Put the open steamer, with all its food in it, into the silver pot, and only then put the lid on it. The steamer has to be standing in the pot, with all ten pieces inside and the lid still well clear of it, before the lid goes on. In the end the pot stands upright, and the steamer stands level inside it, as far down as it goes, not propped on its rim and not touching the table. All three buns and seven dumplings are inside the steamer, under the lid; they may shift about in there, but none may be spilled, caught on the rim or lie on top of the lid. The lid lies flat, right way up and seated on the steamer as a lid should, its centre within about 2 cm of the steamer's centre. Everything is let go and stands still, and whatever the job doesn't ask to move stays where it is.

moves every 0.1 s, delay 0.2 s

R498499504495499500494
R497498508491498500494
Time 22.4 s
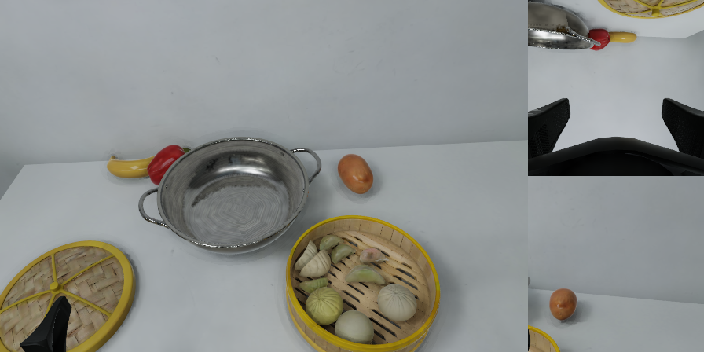C544 R573579299492499600599491508100 L427590298496522598400503495100

R493497516485497499485
R491497522481496499488
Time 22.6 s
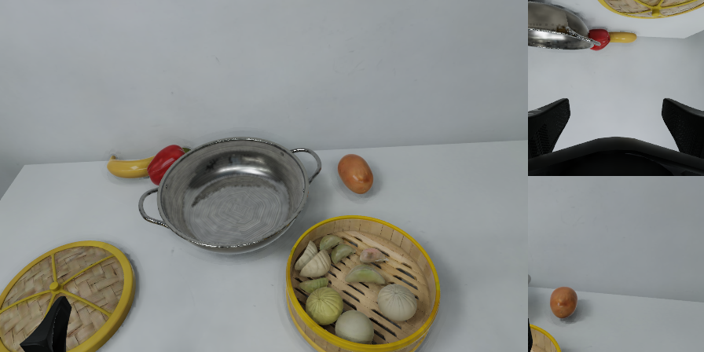C544 R573579300492501600599491508096 L427590298496522598400503495100

R488499528478496498484
R487501531477496498489
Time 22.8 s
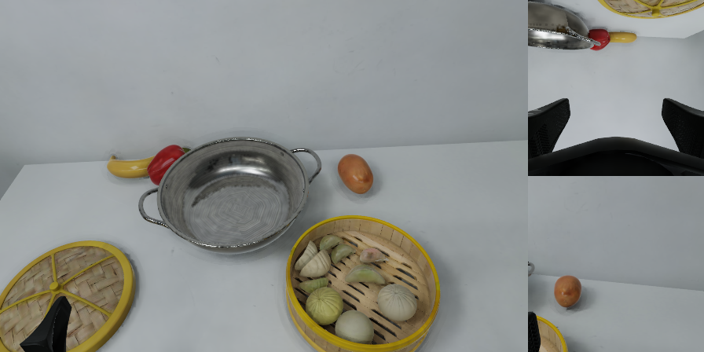C544 R572579302490510599599491511086 L427590298496522598400503495100

R485505533477496498484
R483509534477495498488
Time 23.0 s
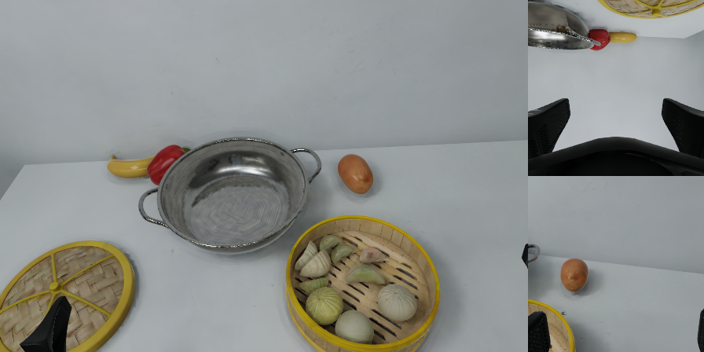C544 R570578307487523597599491515076 L427590298496522598400503495100

R481515536477495497483
R480519536477494496488
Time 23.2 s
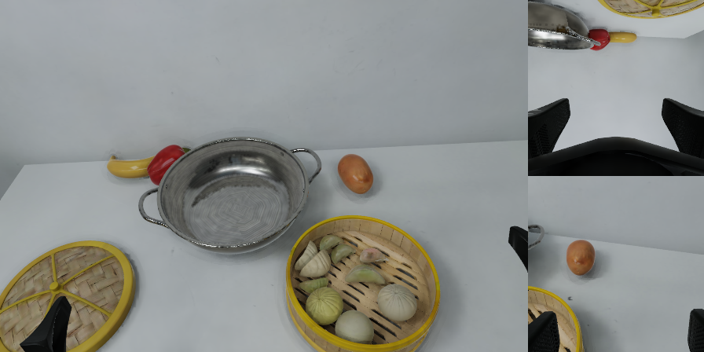C544 R567580314485538591598493519063 L427590298496522598400503495100

R478526536478494496484
R476531535478494496489
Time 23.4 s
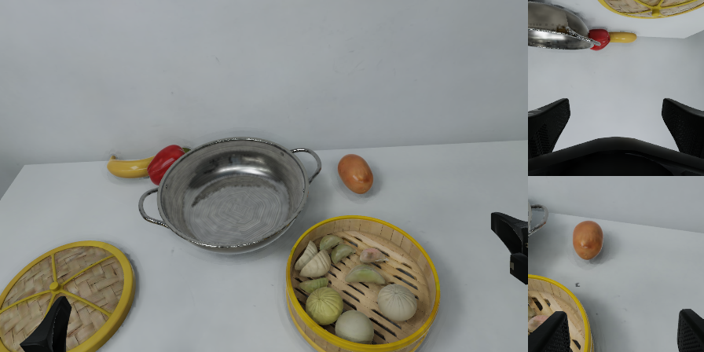C544 R565582319484547586598495521054 L427590298496522598400503495100

R474540533478494496488
R474546532478494495493
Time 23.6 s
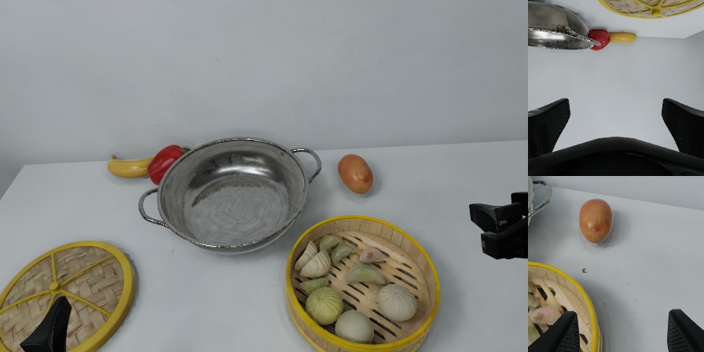C544 R561586325482559579597496525044 L427590298496522598400503495100

R476549526480494496500
R477547522483494496500
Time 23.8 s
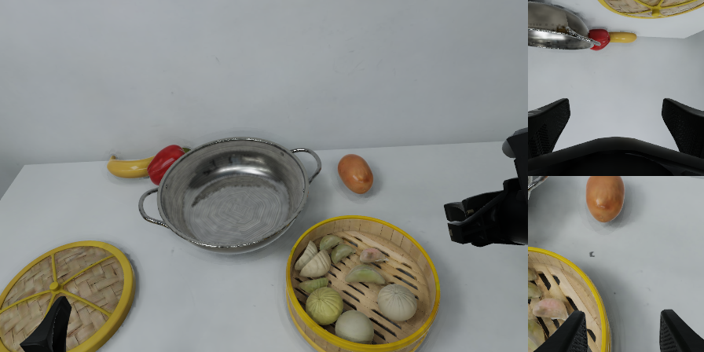C544 R557594331481570569596497529036 L427590298496522598400503495100

R483536515488496497500
R488526510491497498500
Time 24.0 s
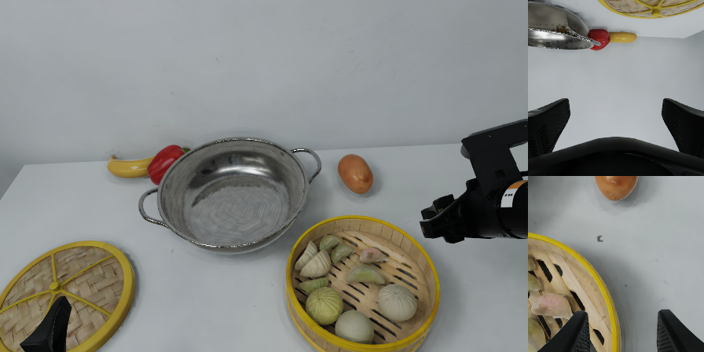C544 R553602335481578560595499532035 L427590298496522598400503495100

R494514506495498499500
R497506503
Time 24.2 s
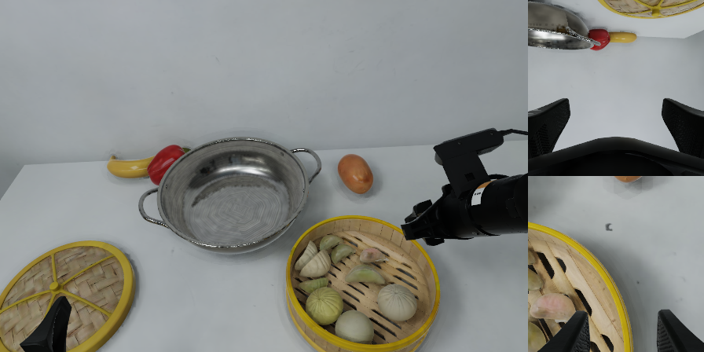C544 R550609337481582554594500534035 L427590298496522598400503495100

R498502501
hold
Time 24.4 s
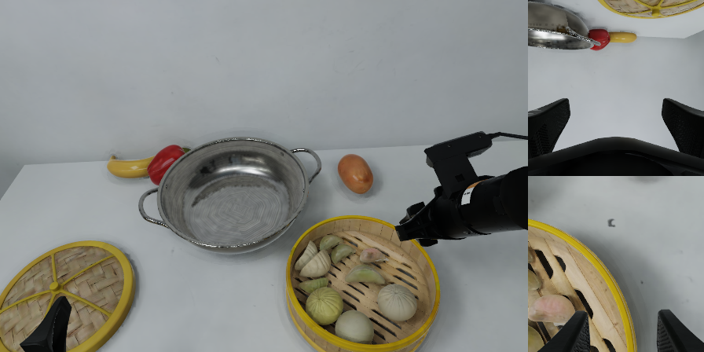C544 R549611338481583552594501534035 L427590298496522598400503495100

hold
hold
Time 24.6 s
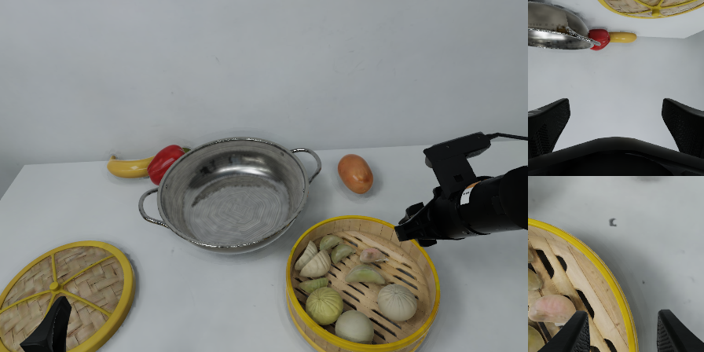C544 R549611338480583552594501534035 L427590298496522598400503495100

hold
hold
hold
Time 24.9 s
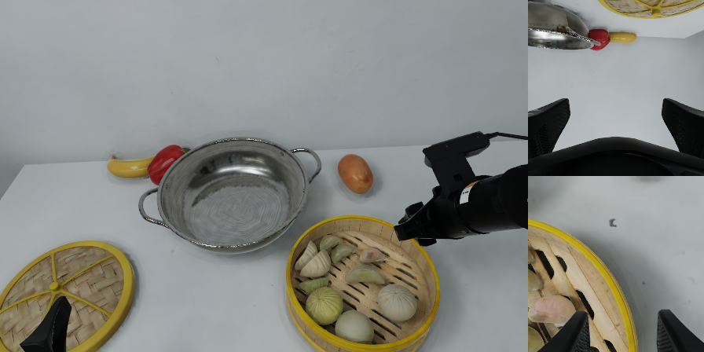C544 R549611338480584551594501535035 L427590298496522598400503495100

hold
hold
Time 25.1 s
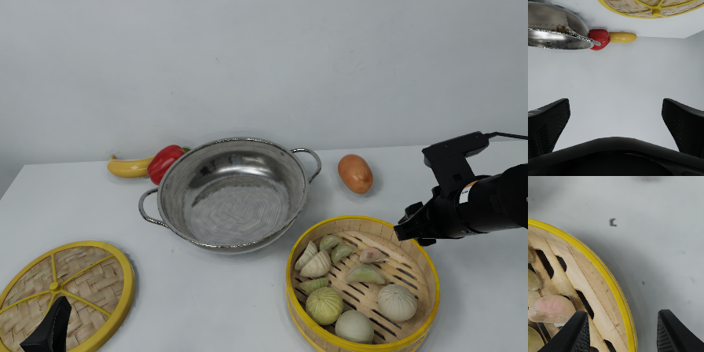C544 R549611338480584551594501535035 L427590298496522598400503495100

R504507497
R508515493
R509526492
R509534493
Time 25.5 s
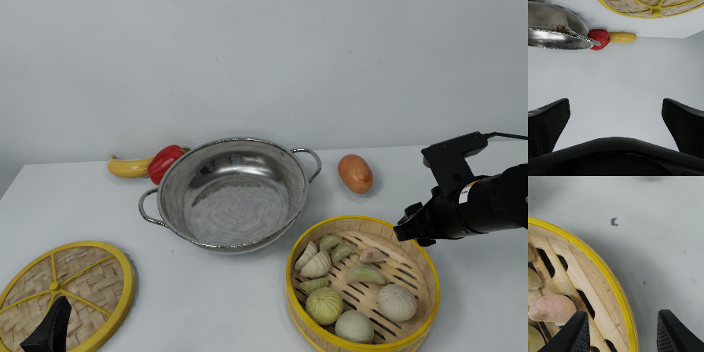C544 R549612338480584551593501536035 L427590298496522598400503495100

R507534497
R506532499
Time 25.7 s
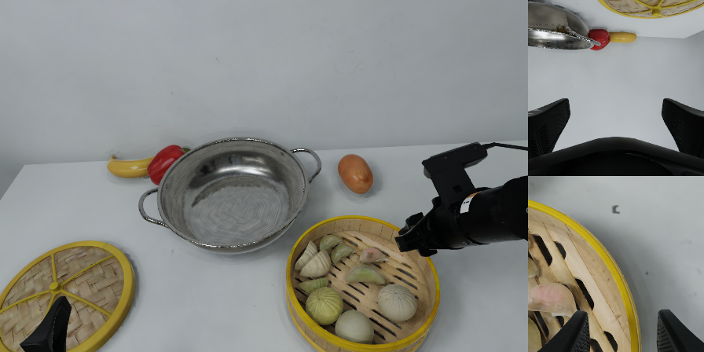C544 R550618336479584550593501537035 L427590298496522598400503495100

R505523500
R505516500
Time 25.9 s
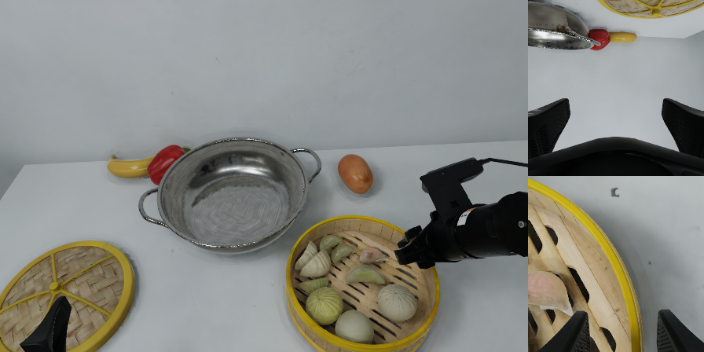C544 R550622335479584550593501537035 L427590298496522598400503495100

R505508500
R505504500
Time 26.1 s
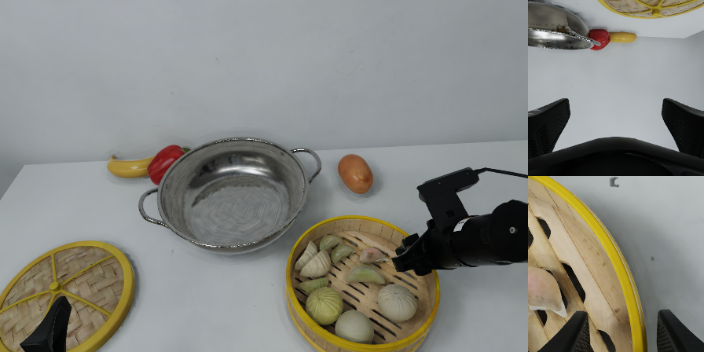C544 R550625335479584550593501537035 L427590298496522598400503495100

R505503499
R506503498
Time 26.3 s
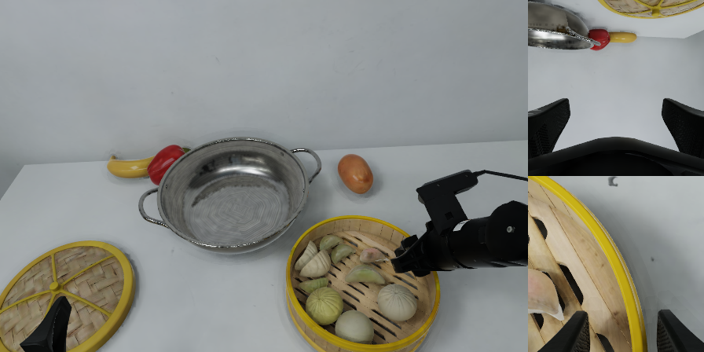C544 R550626336479584550593501537035 L427590298496522598400503495100

R506503498
R506503498
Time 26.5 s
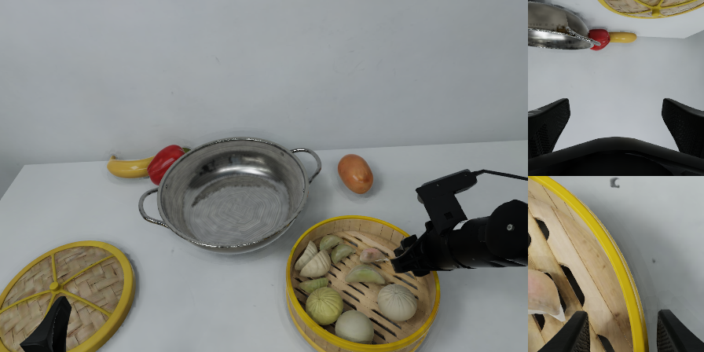C544 R550626336479584550593501537035 L427590298496522598400503495100

R505502499
R503501500
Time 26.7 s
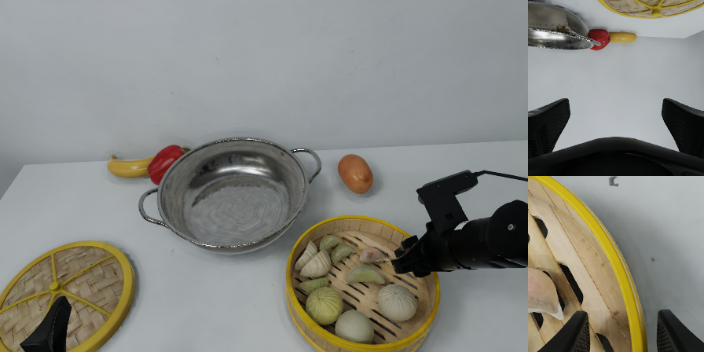C544 R550626336479584551593501537035 L427590298496522598400503495100

hold
hold
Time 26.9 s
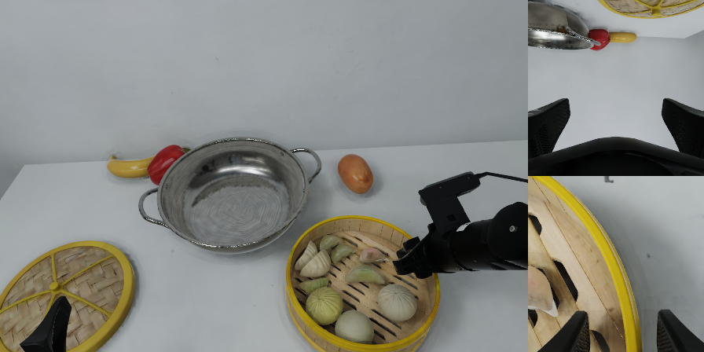C544 R551627336480584551593501536035 L427590298496522598400503495100

hold
hold
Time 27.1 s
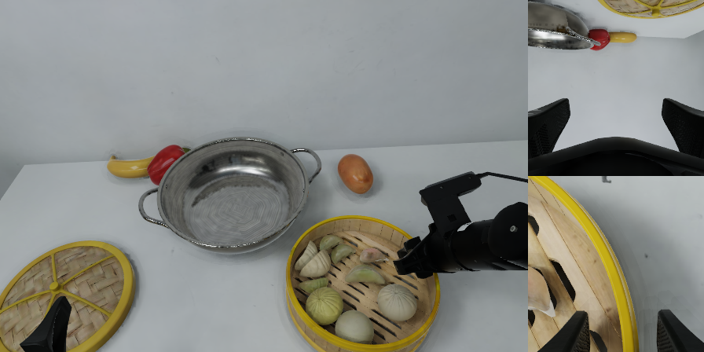C544 R551627336480584551593501536035 L427590298496522598400503495100

R500501500500500500465
R500500500500500500465
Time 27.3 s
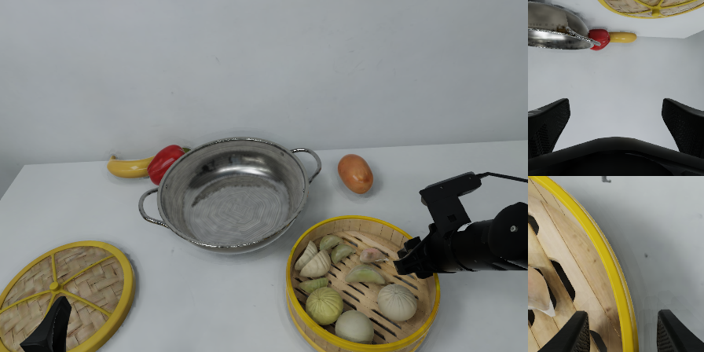C544 R551627336480584551593501536035 L427590298496522598400503495100

R500500500500500500480
R500501499500500500493
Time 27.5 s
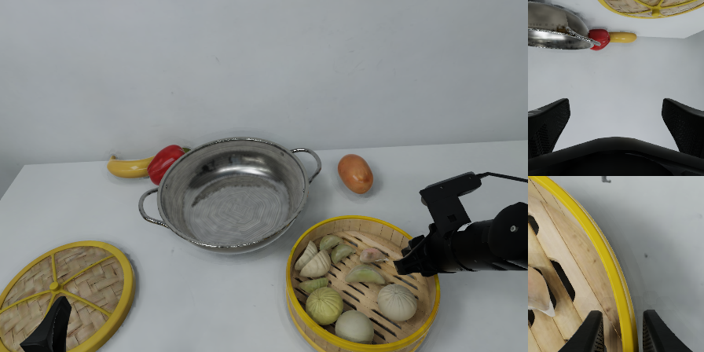C544 R551627336480584551593501536014 L427590298496522598400503495100

R500501499500500500493
R500500499500500500493
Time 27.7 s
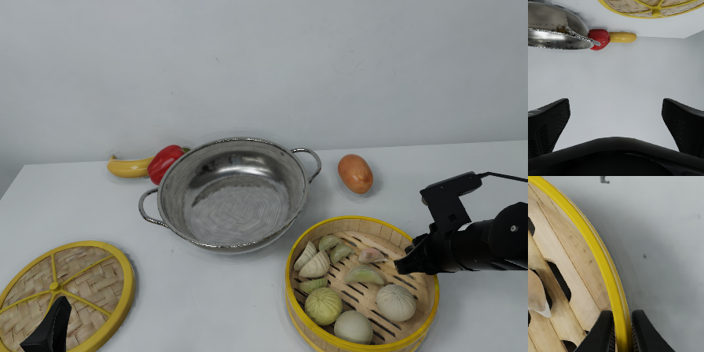C544 R551627336480583551593501535009 L427590298496522598400503495100

hold
hold
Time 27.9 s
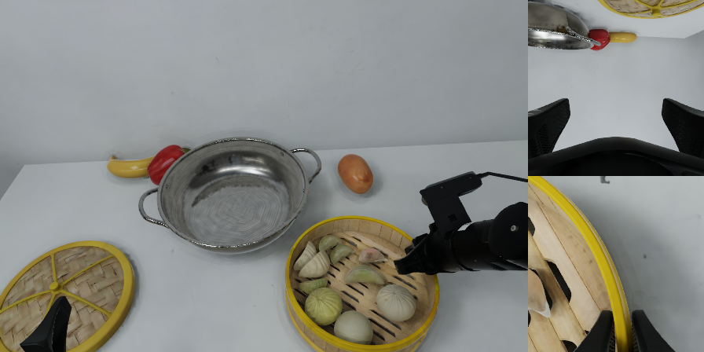C544 R551627336480583551593501536009 L427590298496522598400503495100

R500490499499500501493
R499479499
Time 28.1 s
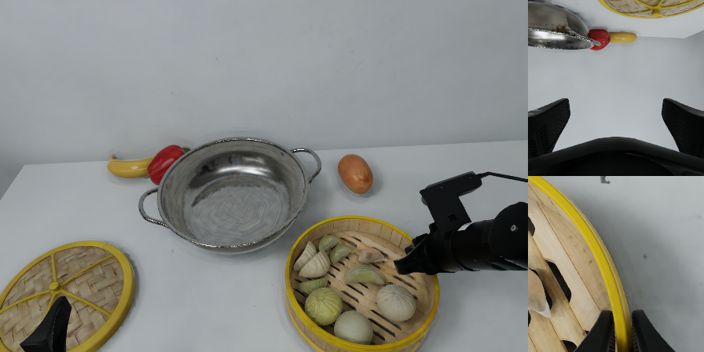C544 R551627336480583551593501536009 L427590298496522598400503495100

R499460499498500503493
R499441502499501504493
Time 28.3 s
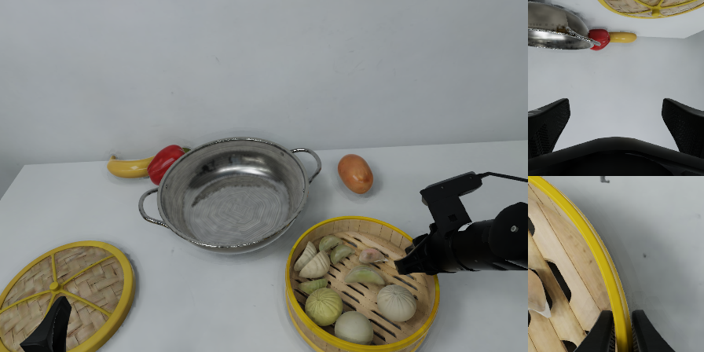C544 R551627335480584550593501536009 L427590298496522598400503495100

R499427508501502505493
R498422511503504505493
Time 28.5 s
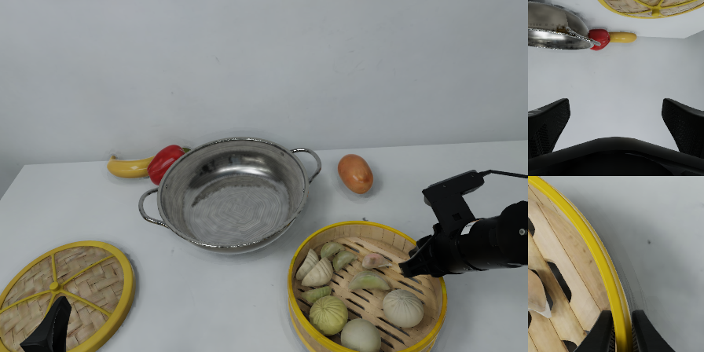C544 R552623333479586546592501539009 L427590298496522598400503495100

R499435510504504504493
R499448507504504503493
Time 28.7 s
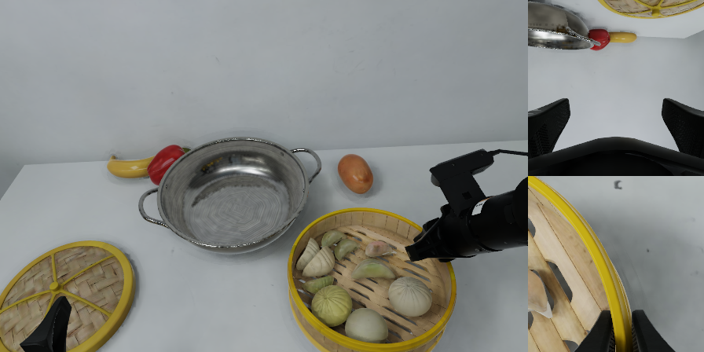C544 R551613333478586545592503539009 L427590298496522598400503495100

R499465506503503502493
R499475506503503503493
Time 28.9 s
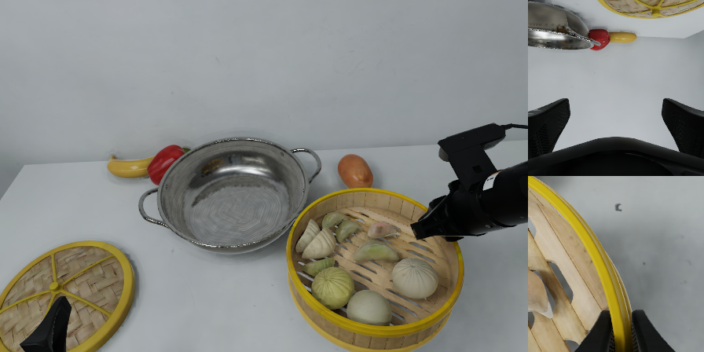C544 R551604334478586546592503538009 L427590298496522598400503495100

R498480507504503503493
R497480508505503503493
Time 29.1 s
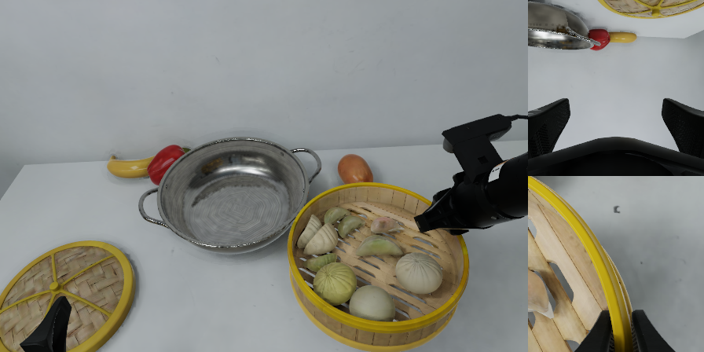C544 R552603334478587545592503538009 L427590298496522598400503495100

R497480508505503503493
R497480508505503504493
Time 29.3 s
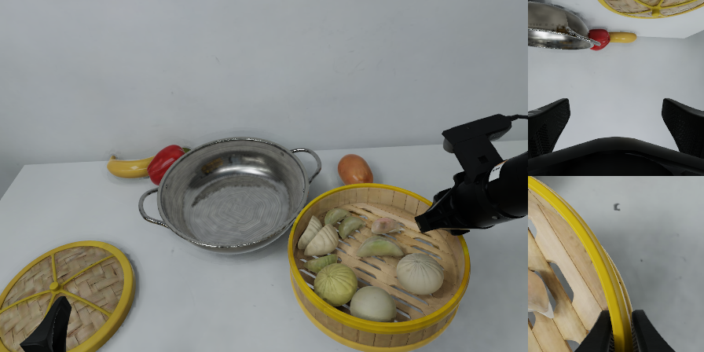C544 R552603333479587545592503538009 L427590298496522598400503495100

R498483508504502503493
R498489505503501502493
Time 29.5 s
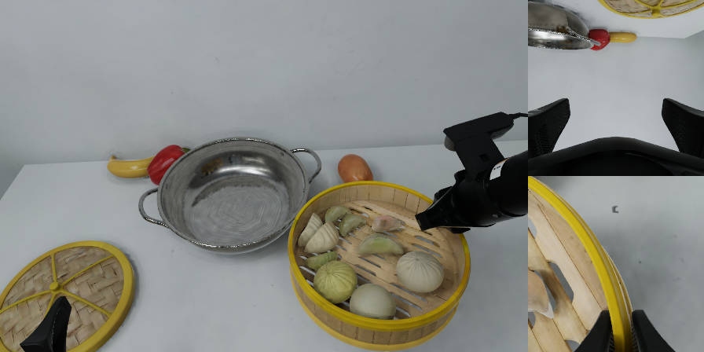C544 R552601334479586546593503537009 L427590298496522598400503495100

R498495502
R499498500
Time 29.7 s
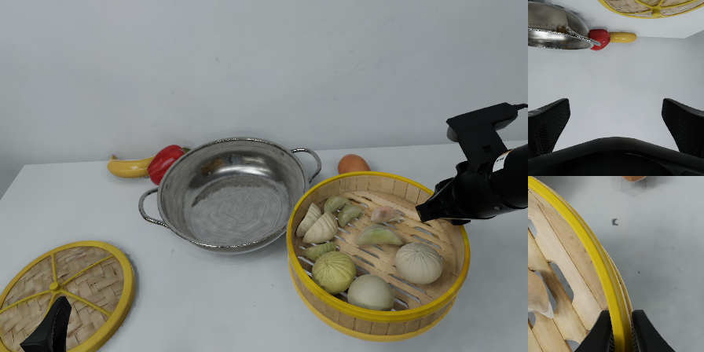C544 R552599335478585548593503537009 L427590298496522598400503495100

hold
hold
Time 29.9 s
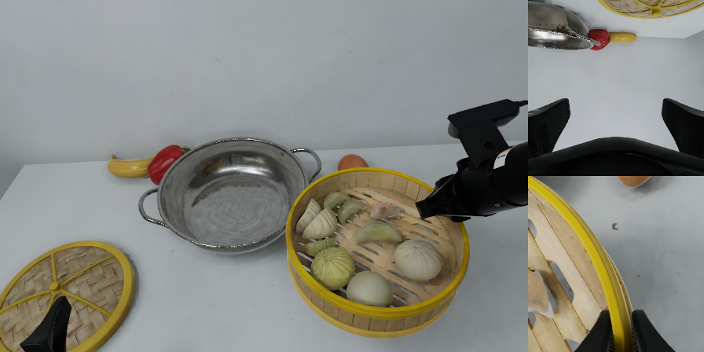C544 R552598336478584549593503536009 L427590298496522598400503495100

hold
hold
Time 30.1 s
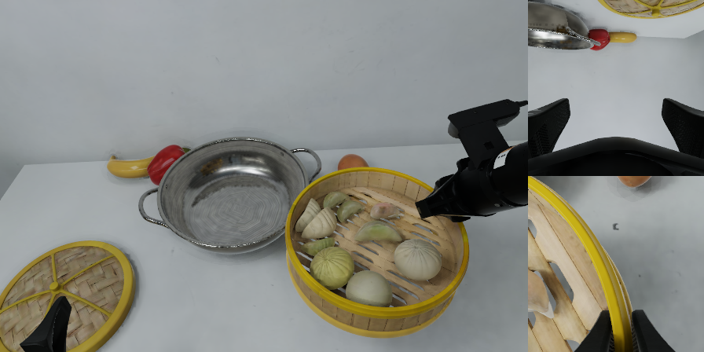C544 R551598335478584549593504536009 L427590298496522598400503495100

hold
R493500506
R486500513500501500493
R476500523500503500493
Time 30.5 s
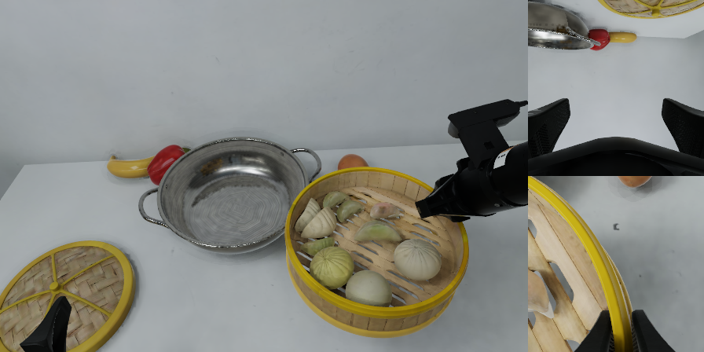C544 R551598336477584549593504536009 L427590298496522598400503495100

R469503529499504500493
R463503535499505500493
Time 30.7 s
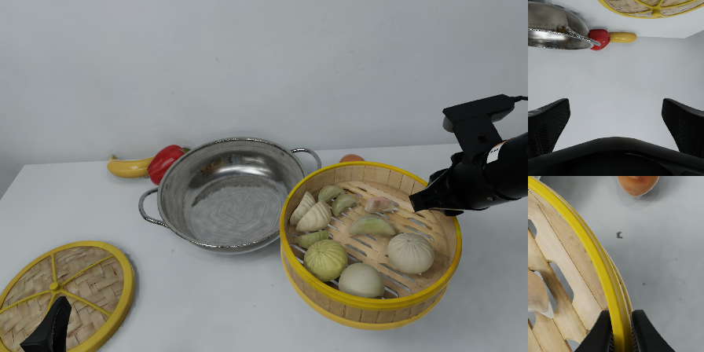C544 R549597338477584550594505535009 L427590298496522598400503495100

R459504538499505500493
R457503540499505500493
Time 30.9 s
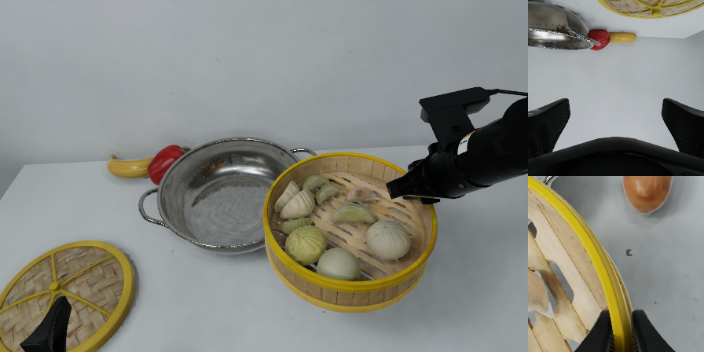C544 R541597345478584550595505532009 L427590298496522598400503495100

R457503541500505499493
R457503541500505499493
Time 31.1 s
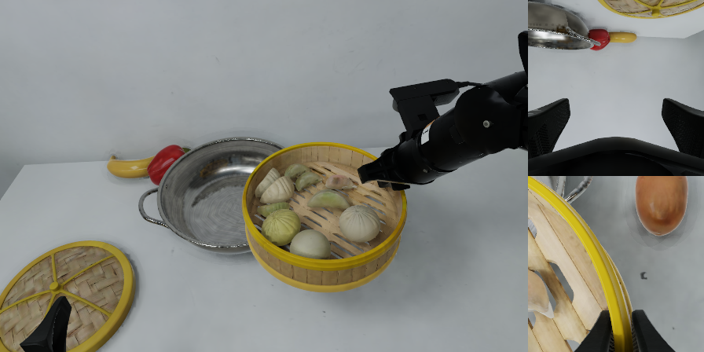C544 R536597350479584550595506530009 L427590298496522598400503495100

R457502541500505499493
R458504541500504499493
